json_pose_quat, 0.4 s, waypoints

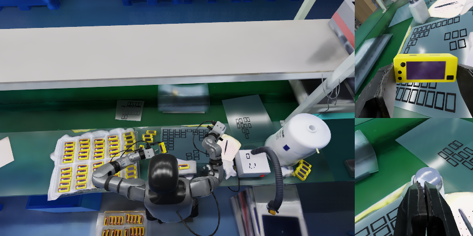R 361 -298 142, 75 -50 -44, -58 -81 -8, 3. L 248 42 128, 38 -89 -24, -86 -25 -44, 60. Camera -144 -36 1176, 49 -2 -87, -4 -100 0
{"right": {"position": [0.361, -0.298, 0.142], "rotation": [0.131, 0.802, -0.280, 0.512], "gripper": 0.003}, "left": {"position": [0.248, 0.042, 0.128], "rotation": [0.211, 0.535, -0.576, 0.581], "gripper": 0.060}}

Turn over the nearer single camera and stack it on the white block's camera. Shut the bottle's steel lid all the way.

{"right": {"position": [0.343, -0.277, 0.163], "rotation": [0.009, 0.818, -0.260, 0.513], "gripper": 0.002}, "left": {"position": [0.276, 0.041, 0.155], "rotation": [0.225, 0.460, -0.488, 0.706], "gripper": 0.019}}
